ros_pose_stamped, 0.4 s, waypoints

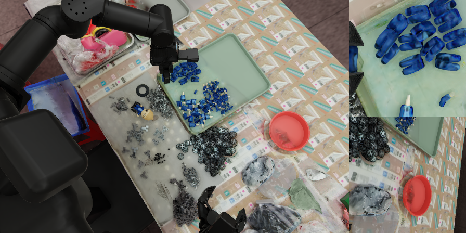R 372 -331 223, 77 21 -60, 27 -96 0, 108. L 484 198 61, -1 -1 -100, -50 -86 1, 37. Camera 245 -191 1117, 15 20 -97, 81 -59 0
right_pose: {position: {x: 0.3724, y: -0.3311, z: 0.2227}, orientation: {x: -0.887, y: -0.119, z: -0.442, w: 0.061}}
right_gripper: {position: 0.1080}
left_pose: {position: {x: 0.4838, y: 0.1983, z: 0.0605}, orientation: {x: 0.965, y: -0.261, z: -0.002, w: 0.003}}
left_gripper: {position: 0.0370}

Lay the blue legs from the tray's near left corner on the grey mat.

left_pose: {position: {x: 0.4747, y: 0.1999, z: 0.0764}, orientation: {x: 0.967, y: -0.253, z: 0.000, w: 0.004}}
left_gripper: {position: 0.0280}
